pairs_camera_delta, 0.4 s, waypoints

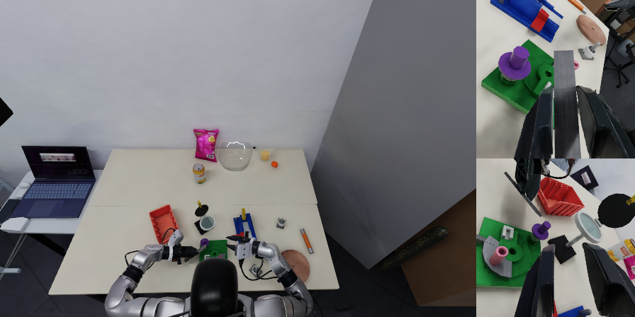R -38 334 944, -92 -5 40, 7 -100 5, 24. L -177 383 968, 90 13 41, 37 24 -90, 20. Camera 1089, 2 -65 -76

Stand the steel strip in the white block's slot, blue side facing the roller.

R: position x=-4 y=+8 z=+0 rotation rx=+5.4 ry=+0.3 rz=-6.8 grip=+1 | L: position x=+34 y=-12 z=-8 rotation rx=-6.9 ry=+2.6 rz=+5.3 grip=-20
